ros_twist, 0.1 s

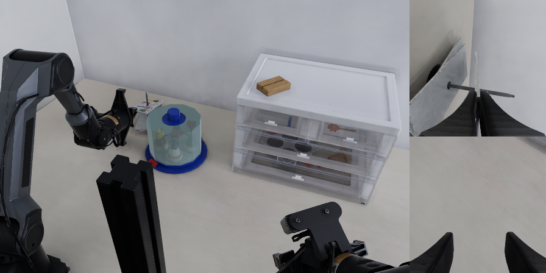R 153 -153 150, 52 49 -70, 68 -73 -1, 45. L 508 384 75, 95 13 -29, 29 4 96, 2. Camera -199 -140 657, 72 30 -62, 38 -93 0

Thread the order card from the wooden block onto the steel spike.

right_twist: {linear: {x: 0.000, y: 0.000, z: 0.000}, angular: {x: 0.00, y: 0.00, z: 0.00}}
right_gripper: {position: 0.045}
left_twist: {linear: {x: 0.000, y: 0.000, z: 0.000}, angular: {x: 0.00, y: 0.00, z: 0.00}}
left_gripper: {position: 0.000}
